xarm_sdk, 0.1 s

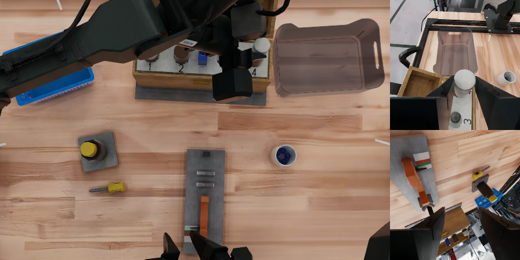R -104 28 127, 60 37 -71, -2 89 45, 44. L 204 -100 200, 2 -74 -68, -100 -4 2, 26. Camera 2 1 858, 11 0 -99, 0 -100 0
right.set_servo_cartesian([-103.9, 27.6, 126.8, 147.4, 33.0, 162.2])
right.set_gripper_position(464)
left.set_servo_cartesian([204.2, -99.9, 200.1, 178.3, -47.5, -86.4])
left.set_gripper_position(272)

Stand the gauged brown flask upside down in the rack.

right.set_servo_cartesian([-103.9, 27.4, 126.6, 147.4, 33.0, 162.3])
right.set_gripper_position(470)
left.set_servo_cartesian([208.3, -102.6, 200.0, 179.6, -48.4, -87.7])
left.set_gripper_position(0)
